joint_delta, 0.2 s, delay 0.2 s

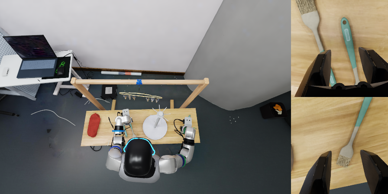R joints -23 -43 -14 3 21 89 23, 243 -318 88, 32 -5 -95, -11 -99 2, 40. L joints -43 9 12 21 -90 79 90, 276 127 59, 14 5 -99, 23 -97 -1, 40. Camera 62 -15 1161, 37 1 -93, 5 -100 1

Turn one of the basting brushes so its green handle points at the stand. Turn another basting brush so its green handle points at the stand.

R424560436614450521424499 L490500476506482484503499
